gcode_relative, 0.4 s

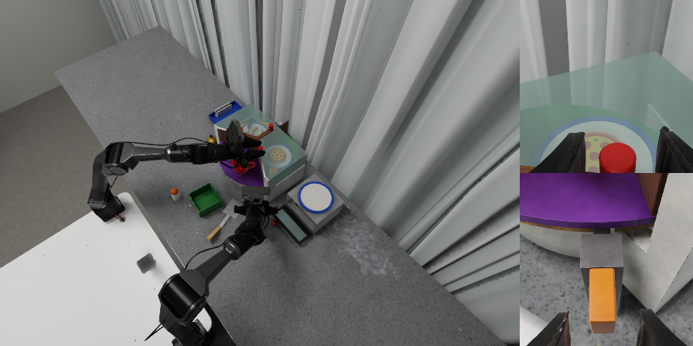R 423 -123 88, 49 56 -67, 75 -66 -1, 32. L 523 -17 210, 88 -38 -29, -40 -92 0, 39. Camera 111 -516 1065, 34 41 -84, 77 -64 0

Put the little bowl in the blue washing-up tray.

T1 G91 G1 X-15.0 Y-16.8 Z18.7 A-0.4 B0.0 C-1.7 S33.6
T2 G91 G1 X-15.2 Y6.7 Z13.4 A0.2 B0.2 C0.0 S40.5
